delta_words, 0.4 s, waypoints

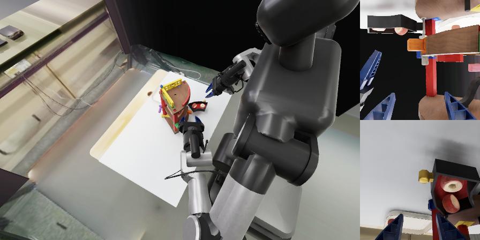R 163 798 666, -49 87 10, -13 4 -99, 36. L 51 740 458, -3 39 92, -100 -1 -3, 54. Camera 910, 0 86 51, 100 0 0

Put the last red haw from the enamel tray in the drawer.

R left 126 down 5 away 106 tipaway 5 ccw 10 tipright 4 open 1 L right 0 tipaway 0 open 1
